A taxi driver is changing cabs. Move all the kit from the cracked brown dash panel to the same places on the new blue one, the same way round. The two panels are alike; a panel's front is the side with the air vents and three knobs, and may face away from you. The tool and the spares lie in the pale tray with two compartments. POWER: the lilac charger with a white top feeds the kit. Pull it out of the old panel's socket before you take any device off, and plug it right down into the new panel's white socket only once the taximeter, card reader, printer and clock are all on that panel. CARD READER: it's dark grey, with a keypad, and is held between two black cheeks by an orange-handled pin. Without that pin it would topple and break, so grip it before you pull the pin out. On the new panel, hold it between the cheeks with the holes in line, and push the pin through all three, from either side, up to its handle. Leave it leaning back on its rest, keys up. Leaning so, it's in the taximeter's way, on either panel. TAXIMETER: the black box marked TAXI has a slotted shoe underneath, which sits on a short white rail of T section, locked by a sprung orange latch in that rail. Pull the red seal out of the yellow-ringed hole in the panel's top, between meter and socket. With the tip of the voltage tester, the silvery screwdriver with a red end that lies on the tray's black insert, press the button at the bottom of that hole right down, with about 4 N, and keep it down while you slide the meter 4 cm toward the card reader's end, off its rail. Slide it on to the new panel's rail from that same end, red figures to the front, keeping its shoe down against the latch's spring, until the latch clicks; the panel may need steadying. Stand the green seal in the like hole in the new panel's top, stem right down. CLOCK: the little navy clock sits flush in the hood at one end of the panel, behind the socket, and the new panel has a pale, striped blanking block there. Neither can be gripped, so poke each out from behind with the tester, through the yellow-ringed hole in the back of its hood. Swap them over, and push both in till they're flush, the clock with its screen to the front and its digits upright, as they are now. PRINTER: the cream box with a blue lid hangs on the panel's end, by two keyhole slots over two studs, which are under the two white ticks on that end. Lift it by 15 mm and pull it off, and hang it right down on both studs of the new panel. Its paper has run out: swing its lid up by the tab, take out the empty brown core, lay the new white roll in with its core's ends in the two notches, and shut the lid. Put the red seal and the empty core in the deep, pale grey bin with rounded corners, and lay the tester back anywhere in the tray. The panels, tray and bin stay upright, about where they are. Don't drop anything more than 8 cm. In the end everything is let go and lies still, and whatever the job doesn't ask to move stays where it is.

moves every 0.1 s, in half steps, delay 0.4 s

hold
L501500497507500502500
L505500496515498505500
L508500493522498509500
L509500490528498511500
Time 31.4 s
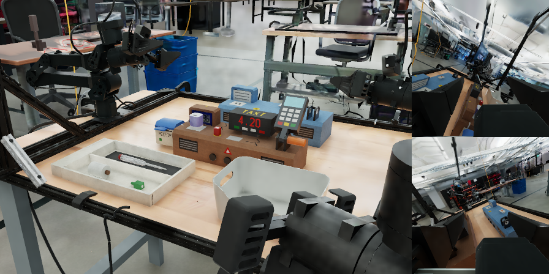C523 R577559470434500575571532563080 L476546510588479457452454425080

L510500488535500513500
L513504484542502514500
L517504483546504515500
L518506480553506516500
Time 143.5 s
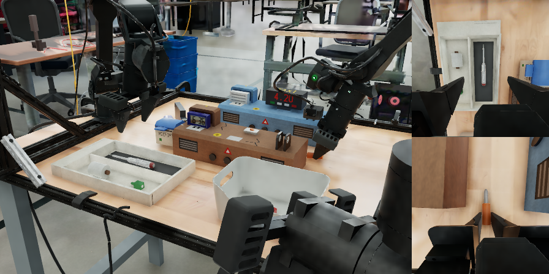C523 R568608469469593517546500589014 L456583462484598509550500587079

R500416500
R502394499
R502394499
R502436499
R502480499
hold
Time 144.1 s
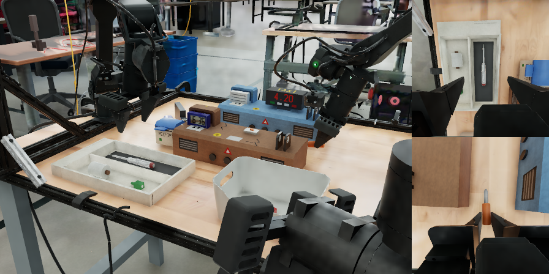C523 R568597469469594516546500589014 L456583462484598509550500587079

hold
hold
R509504501497500499490
R527512505490496502490
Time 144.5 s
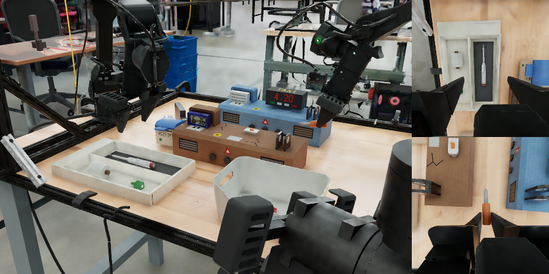C523 R568586469469594517546500589014 L456583462484598509550500587079

R546516508483490506490
R558516506479488512490
R556510502481490518490
R543504501486494520490
R526500501493496515490
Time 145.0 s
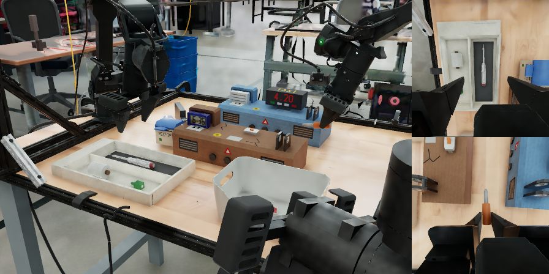C523 R571588470468594512545504589014 L456583462484598509550500587079

R511500500497498508490
hold
hold
hold
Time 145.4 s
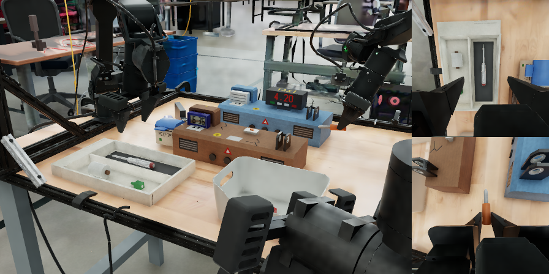C523 R581589471456590500538519591014 L456583462484598509550500587079

hold
R505492530500512506490
R521482590500534517490
R530480606500540522490
R519488561501524513490
R503498514499506503490
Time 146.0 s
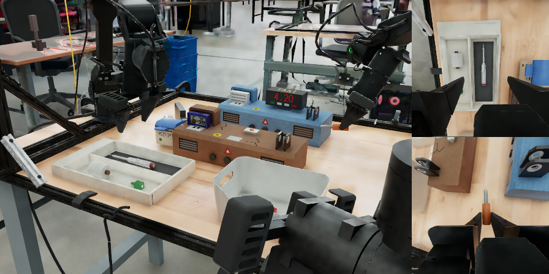C523 R582589472454589499538521590014 L456583462484598509550500587079

hold
hold
hold
hold
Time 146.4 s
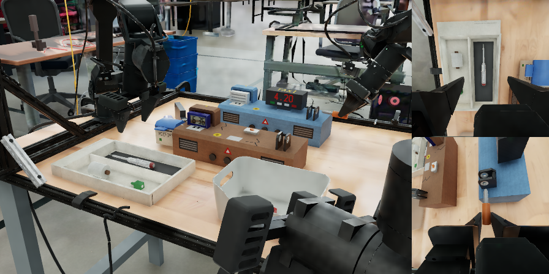C523 R586586486446584509553525581014 L456583462484598509550500587079

L502498499500496500500
L512496504499486498500
L526492507496474495500
L542486514495460493500
L550482520495448493500
L557480526493438492500
L565476531492430490500
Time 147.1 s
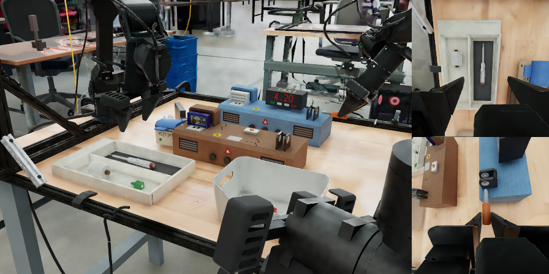C523 R586587486446584508552526581015 L457582462484598508545500589079

L569474536490426491500
L569472542490424491500
L567472547489422493500
L564472551487422494500
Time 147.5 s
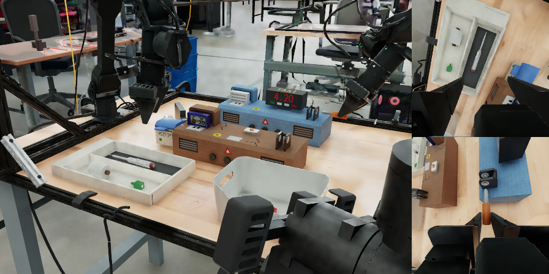C523 R586587486446584508552526581015 L468578467489599499509502600079

L560472552487424494500
L554472552487428494500
L547474551487434494500
L539478545488442496500
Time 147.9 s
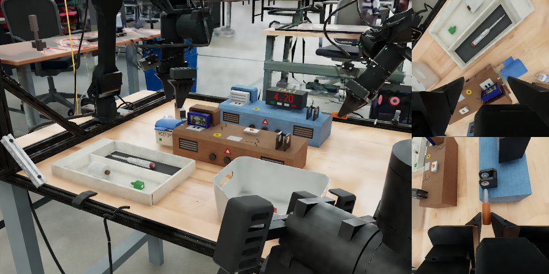C523 R586587486446584508552526581015 L482573476499599489457510590079

L530484540490454497500
L522486530492466497500
L513492517496480500500
L505496507498490501500
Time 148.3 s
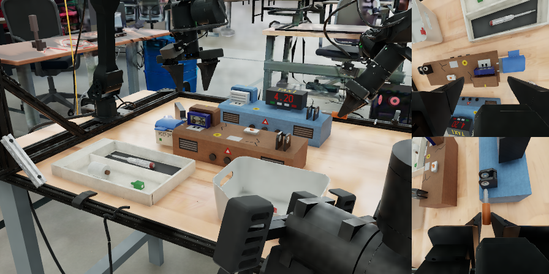C523 R586587486446584508552526581015 L492567487511598482421519558079

hold
hold
hold
hold
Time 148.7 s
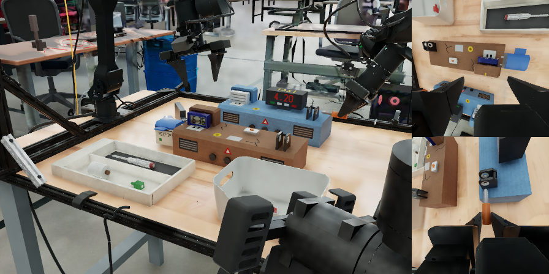C523 R586587486446584508552526581015 L496565492517597481411523540079

L500502500
L501504504500496500500
L501506508499490503500
L501506513498482505500
L502506516496476506500
L503508520495472508500
L503510525495468508500
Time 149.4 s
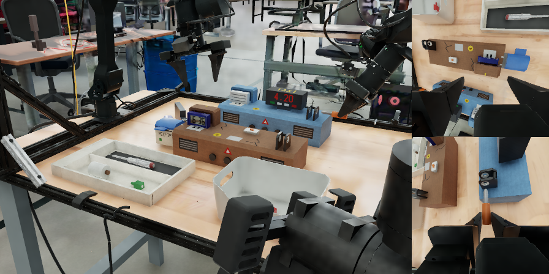C523 R586587486446584508552526581015 L496565492517597481410523538079

L502512527493462511500
L503514531493456511500
L504514533492452512500
L501516536492450514500
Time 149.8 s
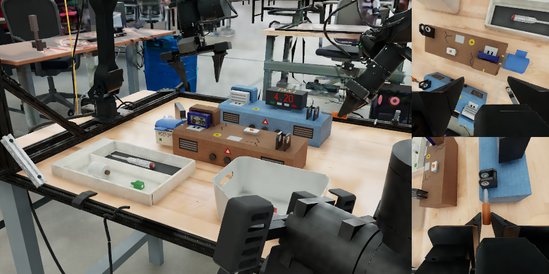C523 R586587486446584508552526581015 L497566496516597482404520521079

L500516539490446514500
L498518539490444514500
L498518539490440514500
L496518540491436516500
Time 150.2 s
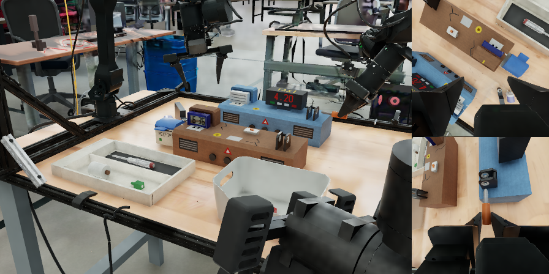C523 R586587486446584508552526581015 L497569502514597482401512490079

L495518543489434517500
L493518543489432517500
L493518543489430517500
L490520542489430517500
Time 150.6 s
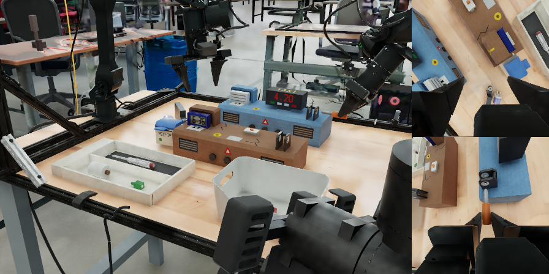C523 R586587486446584508552526581015 L496573510512598482413501451079

L488520541489430517500
L486520542490428519500
L486520542488426519500
L485520540488426519500
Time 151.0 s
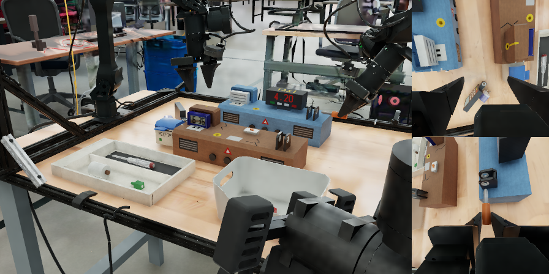C523 R586587486446584508552526581015 L495577519510598481446489416079

L484518536490426519500
L481520535490428519500
L481518535489428517500
L480518533489430517500
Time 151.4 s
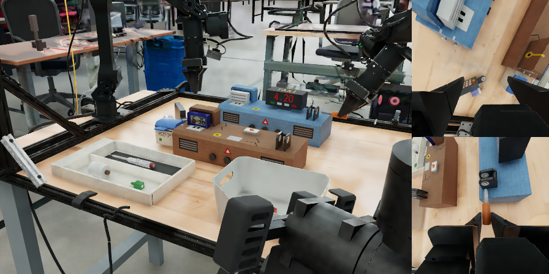C523 R586587486446584508552526581015 L492581527508597479496479402079

L482516530489432517500
L481516529490432519500
L480516527490434519500
L479514525489438517500
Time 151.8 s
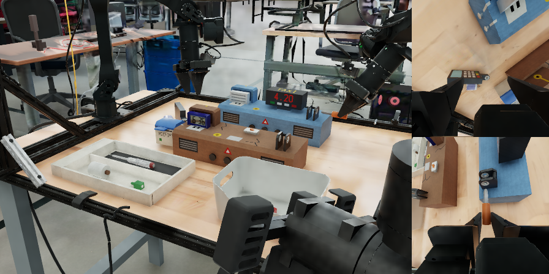C523 R586587486446584508552526581015 L488584534507597476546476415079

L480514520489442517500
L482512520491444516500
L483512517492446514500
L483510517492450514500
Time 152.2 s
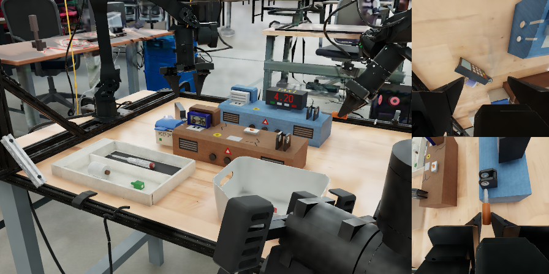C523 R586587486446584508552526581015 L484588539507596473582480447079

L484510515492456514500
L485510512492460512500
L486508509493464511500
L488506509495468508500
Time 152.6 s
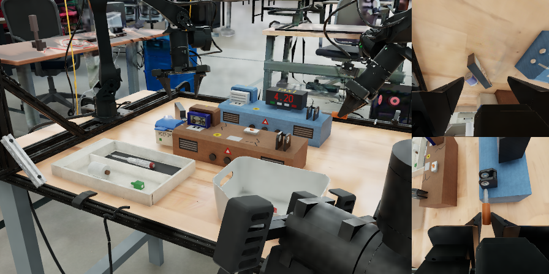C523 R586587486446584508552526581015 L480590543507595471598487483079

L492504507496474506500
L493504505496480506500
L495504504498486505500
L496502501499490503500
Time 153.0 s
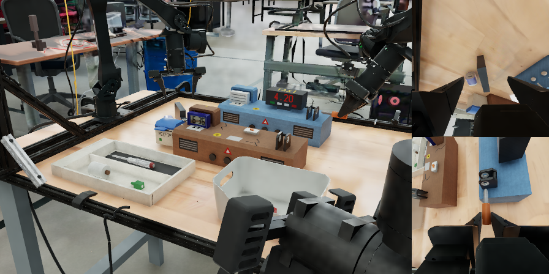C523 R586587486446584508552526581015 L478592545508595469599495511079

hold
hold
hold
hold
